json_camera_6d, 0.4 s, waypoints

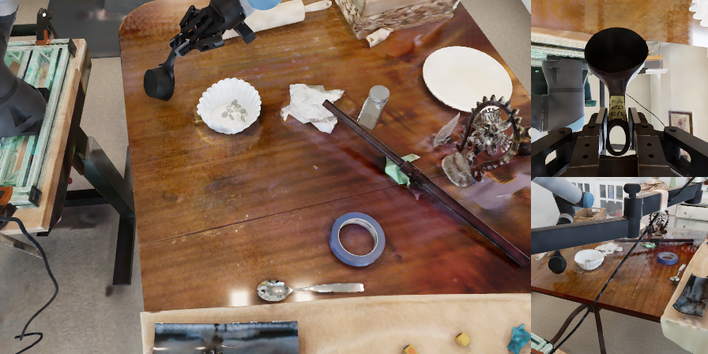R -189 -295 820, -80 60 -2, 56 73 -39, 20. Camera 738, 0 -46 -89
{"arm": {"position": [-0.189, -0.295, 0.820], "rotation": [0.223, 0.318, 0.921, 0.562, 0.730, -0.388], "gripper": 0.020}}

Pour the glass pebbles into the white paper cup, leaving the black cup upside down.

{"arm": {"position": [-0.174, -0.292, 0.846], "rotation": [0.227, 0.308, 0.924, 0.554, 0.739, -0.383], "gripper": 0.000}}
